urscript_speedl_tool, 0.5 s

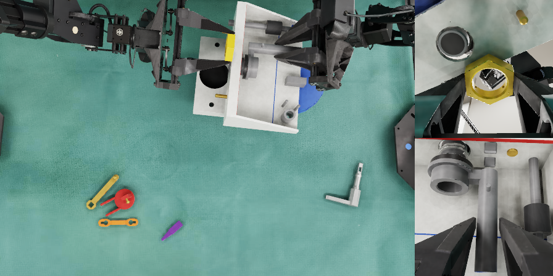R 156 667 289, -78 62 8, 9 0 100, 17. L 56 628 275, 100 1 -9, 9 -43 90, 42. Camera 801, 4 98 20, 100 -4 0

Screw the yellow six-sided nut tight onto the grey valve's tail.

speedl(in_tool([-0.013, 0.004, 0.001, -0.01, -0.03, 0.01]), a=5) # right
rq_move(255) # right
speedl(in_tool([0.000, 0.000, 0.000, 0.00, 0.00, 0.00]), a=5) # left
rq_move(255) # left
